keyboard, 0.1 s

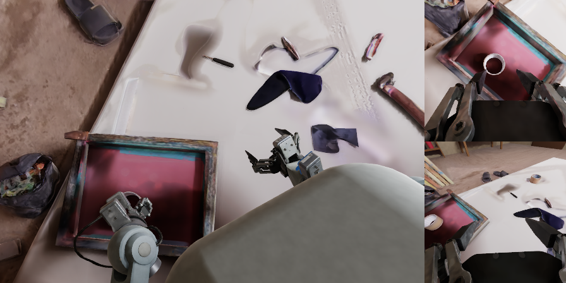R 129 958 297, -48 58 66, 80 -2 60, 101. L -221 1027 125, -22 90 38, 80 -5 59, 66. Camera 1180, 0 96 29, 100 0 0

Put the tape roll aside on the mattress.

L> a1 f1 w4 q1 x8
